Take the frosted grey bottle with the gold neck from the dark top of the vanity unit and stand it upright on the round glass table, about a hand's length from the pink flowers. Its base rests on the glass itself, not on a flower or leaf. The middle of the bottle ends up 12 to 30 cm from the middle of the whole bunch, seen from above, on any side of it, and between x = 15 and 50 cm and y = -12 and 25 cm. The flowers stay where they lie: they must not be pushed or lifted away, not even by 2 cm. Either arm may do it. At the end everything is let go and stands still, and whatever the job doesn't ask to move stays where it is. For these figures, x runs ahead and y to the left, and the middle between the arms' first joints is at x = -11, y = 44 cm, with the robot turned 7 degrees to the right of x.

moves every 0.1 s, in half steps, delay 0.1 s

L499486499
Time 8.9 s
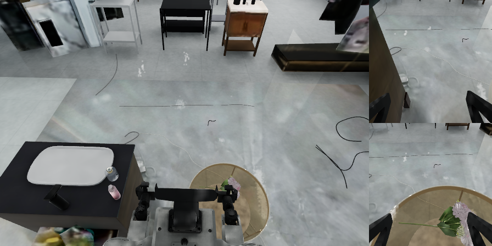C549 R563794378502535594600501498089e553783218 L445797382503538593600498497089e445784223

R506504500 L499474499503502500500
R507506498 L497438500507506501500
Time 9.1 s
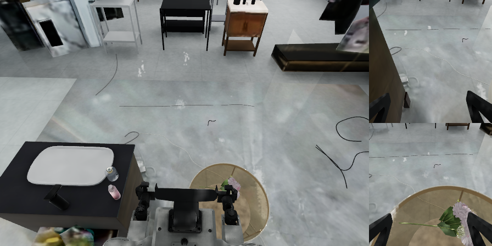C549 R563794378502535594600501498089e553783218 L445796382504538593600498497089e445784223

R506504500 L492412501510508501500
R506504500 L483386501513510501494
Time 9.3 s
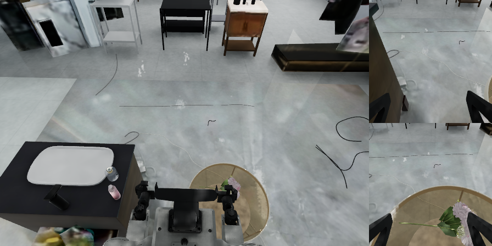C549 R563794378502535594600501498089e553783218 L445787382507534594600498493089e442784223

R506504500 L484376500513510501494e454504516
R504504498 L479374500513512501492
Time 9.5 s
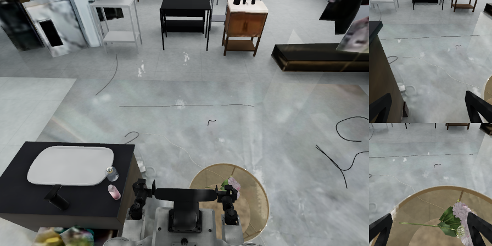C549 R563794378502535594600501498089e553783218 L444779382510532594600498490085e439784224

L473370500513514501500
L452380500509516502493
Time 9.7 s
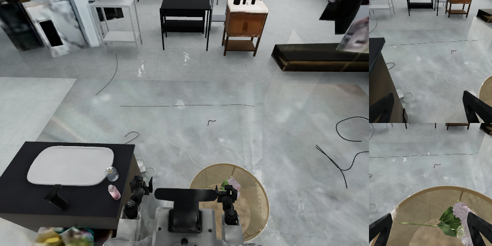C549 R563794378502535594600501498089e553783218 L442767381515529595599498485080e434784226

L443386498506520502495
L419404498502522504492
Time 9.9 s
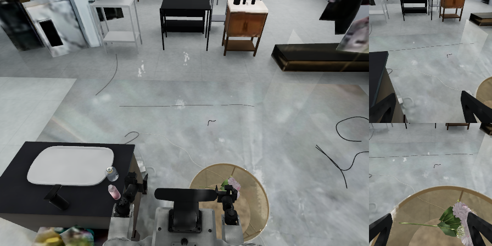C549 R563794378502535594600501498089e553783218 L437755381521527594598497479075e427785230

L406420497498524506495
L391448497492524509493e341444523
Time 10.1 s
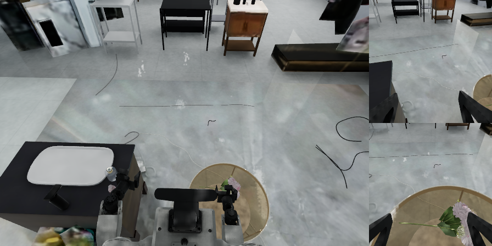C549 R563794378502535594600501498089e553783218 L429745380529526592595498470070e416784235

L381472496486524509500e332420506
L368492493481528510494e325396492
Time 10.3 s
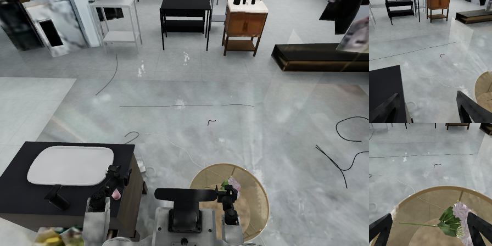C549 R563794378502535594600501498089e553783218 L420740380535528590593500464065e404780238

L346502490477530511500e322374484
L334506492477530514495e328362487
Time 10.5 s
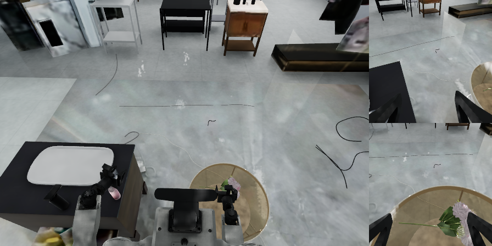C549 R563794378502535594600501498089e553783218 L412740379540533585591499458062e393774237

L334510489477532514500e339356492
L346510490480528514500e362366496
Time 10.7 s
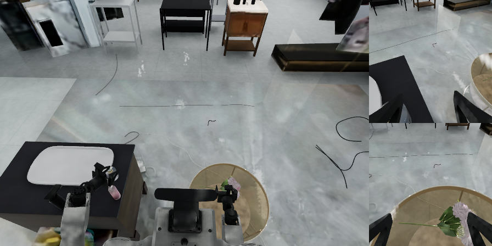C549 R563794378502535594600501498089e553783218 L400741378546539580587499450058e381764236

L358510492481524513500e387380501
L395508495485518511500e418410505
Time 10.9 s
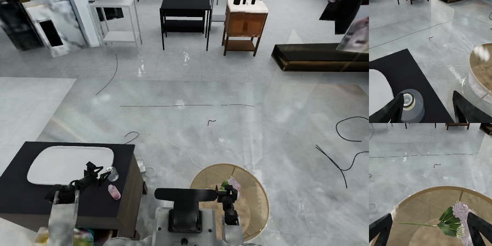C549 R563794378502535594600501498089e553783218 L389742377551544574583499444058e372755236

L429508499489512509500e451442507
L470508500496504504500
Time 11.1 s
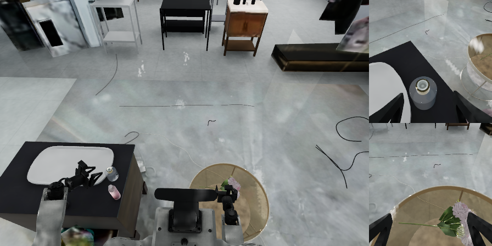C549 R563794378502535594600501498089e553783218 L382742377552548571581499441058e367750236

L499508499
L501508499
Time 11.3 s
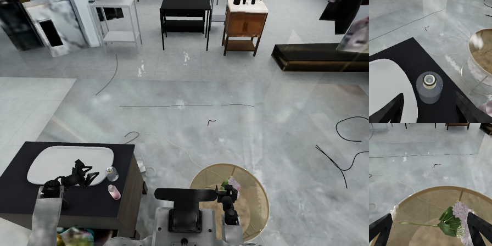C549 R563794378502535594600501498089e553783218 L380742377552550569580500440058e365747237

L500504500
L499504499
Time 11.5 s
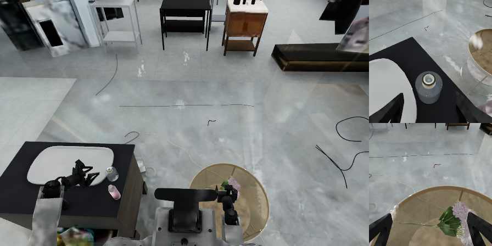C549 R563794378502535594600501498089e553783218 L380742377552549569580500440058e365747237

hold
hold
hold
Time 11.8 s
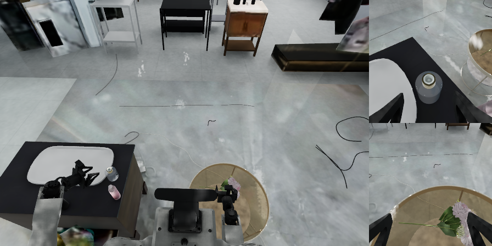C549 R563794378502535594600501498089e553783218 L380743377553549569580500440058e365748236

hold
hold
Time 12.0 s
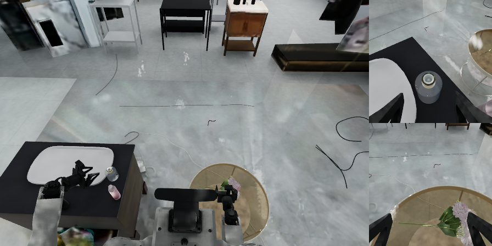C549 R563794378502535594600501498089e553783218 L380743377553549569580500440058e365748236

hold
L505508507497500500500
L509516511496500502500
L520538526492500506500
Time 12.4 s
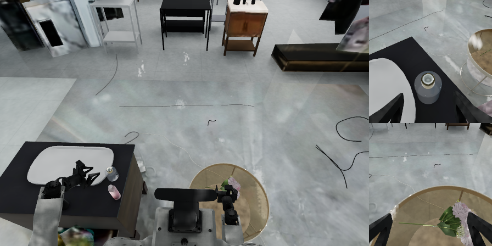C549 R563794378502535594600501498089e553783218 L381744377553549569580499440058e365748237

L525552538489500509500
L530558545489502509500
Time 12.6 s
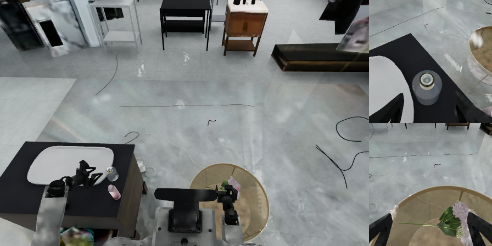C549 R563794378502535594600501498089e553783218 L383749380552553568580499440058e364748238

L524554545492500509500
L518548540493498507500
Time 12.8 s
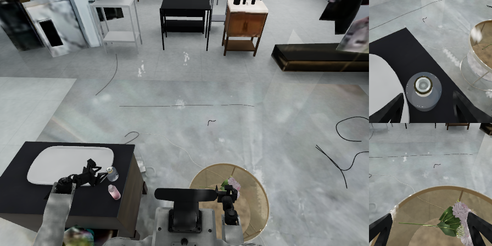C549 R563794378502535594600501498089e553783218 L388757385550557565580499439058e362747243

L516540533496500504500
L509530526e486486522
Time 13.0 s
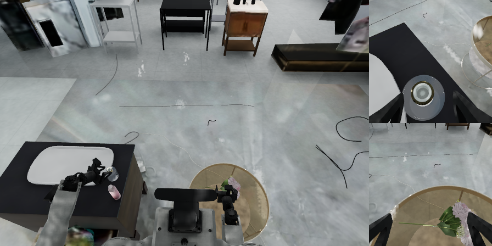C549 R563794378502535594600501498089e553783218 L390761387550559564580499439058e362747245

L506526521e485486516
L504516514
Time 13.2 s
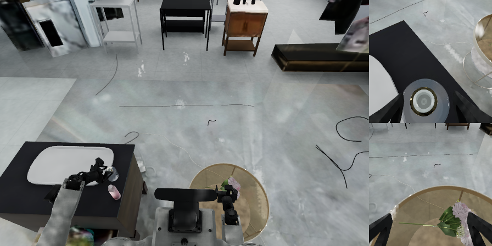C549 R563794378502535594600501498089e553783218 L391764390549559564580500440058e361747247

L502512510
L499506504
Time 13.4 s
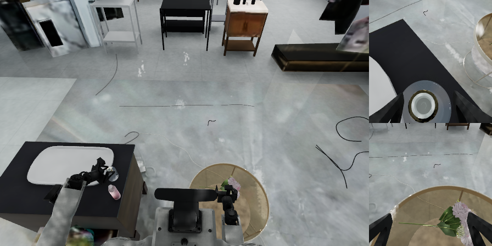C549 R563794378502535594600501498089e553783218 L391766391549560564580500439058e360746248

L497500503
L496500502499498501460
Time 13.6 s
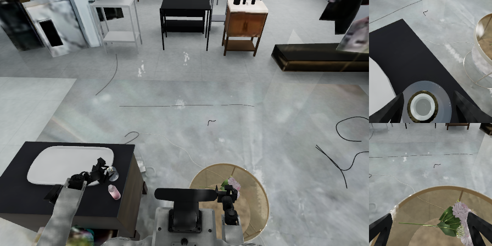C549 R563794378502535594600501498089e553783218 L391767391549560564580500440058e360746248

L496500502499498501460
L499498501500500500460
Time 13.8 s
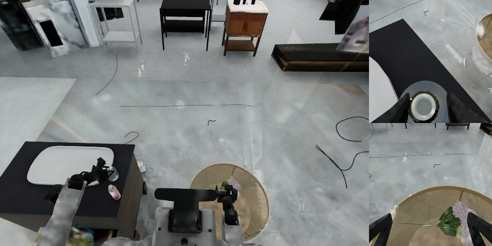C549 R563794378502535594600501498089e553783218 L391767391548560564580500440037e360746248

L499500501499500499471
L500500500499500499471
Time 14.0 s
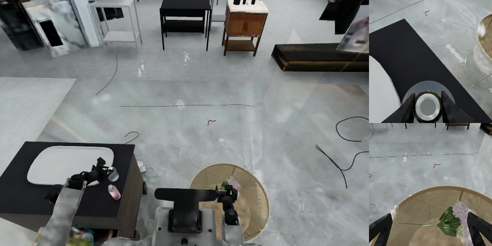C549 R563794378502535594600501498089e553783218 L391766391548560564580500440030e360746248

L500498500500500500471
L500490500
L500480500
L500464500
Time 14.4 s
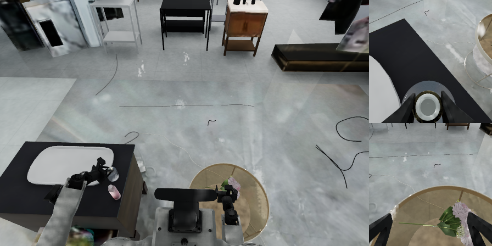C549 R563794378502535594600501498089e553783218 L391766391548560564580500440030e360746249

L500444503e482474508
L503446505e479470508
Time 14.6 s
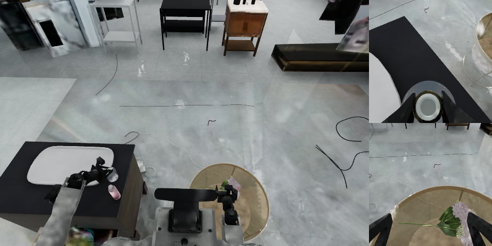C549 R563794378502535594600501498089e553783218 L390764391548561563581498441030e359745249

L503460505
L503484503
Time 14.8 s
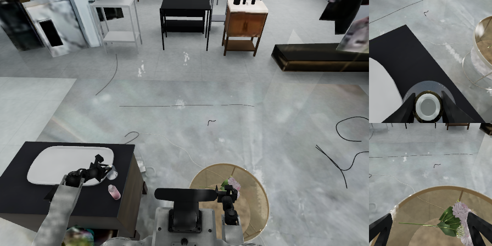C549 R563794378502535594600501498089e553783218 L391759391548561563580499440030e357742250

L501492501
L501494501
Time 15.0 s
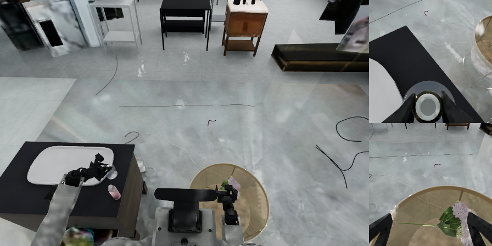C549 R563794378502535594600501498089e553783218 L391758391548561563580499440030e357741250

L501494501
L501494501
L501494501
L499496501
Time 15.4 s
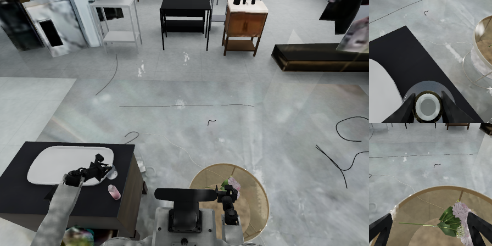C549 R563794378502535594600501498089e553783218 L391758391548561563580499440030e357741250

L499496501
L499496501
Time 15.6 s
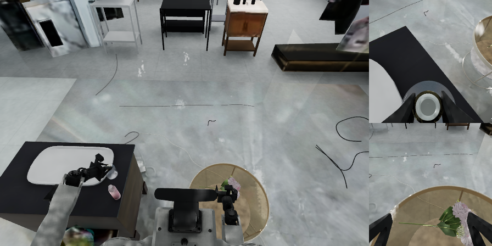C549 R563794378502535594600501498089e553783218 L391758392548561563580499440030e357741250

hold
hold
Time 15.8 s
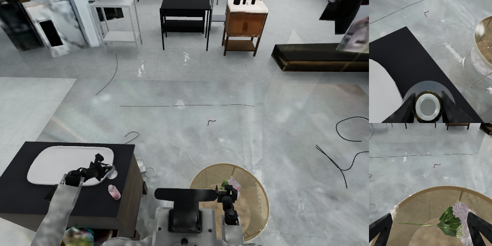C549 R563794378502535594600501498089e553783218 L391758392548561563580499440030e357741250

hold
L513498498500502500490
L522496496
L555492490500506500490
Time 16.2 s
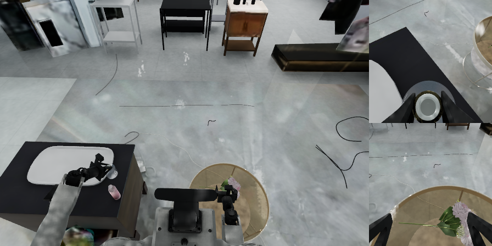C549 R563794378502535594600501498089e553783218 L393757391548561564580500440030e357741250

L581490486500510497490e493490505
L609484482501514496490e491488510
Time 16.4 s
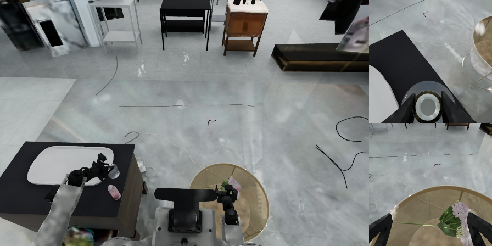C549 R563794378502535594600501498089e553783218 L400755391550559563579499439030e357741250

L625488477501516499490
L629494475501516501490
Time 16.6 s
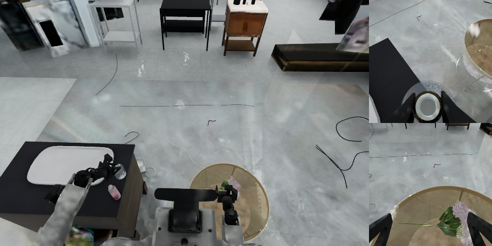C549 R563794378502535594600501498089e553783218 L408755389553559561577499436030e356741251

L630498476501514499490
L626510475501512499490e491492532
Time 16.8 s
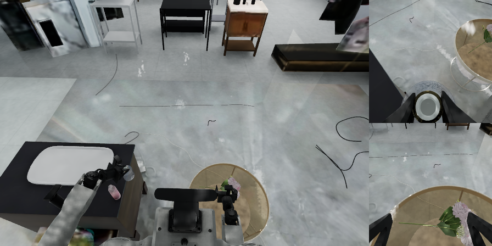C549 R563794378502535594600501498089e553783218 L422755386556559559573499432030e357742253

L622518474503512500490e488488535
L617536470501514501490
